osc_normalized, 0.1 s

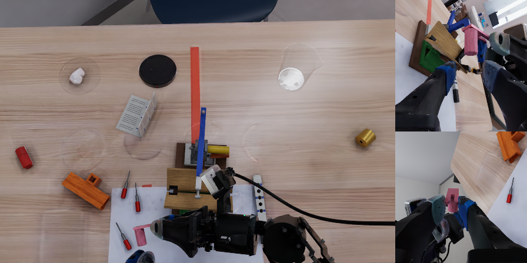R 200 64 167, 15 96 -26, 32 -29 -90, 13. L 159 85 145, 92 -38 -7, -13 -47 87, 28. Camera 125 2 814, 33 -1 -94, -3 -100 0

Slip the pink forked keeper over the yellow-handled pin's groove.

[0.000, 0.000, 0.000, 0.000, 0.000, 0.000, 1.00, 0.012, -0.004, -0.005, 0.000, 0.000, 0.000, 0.38]
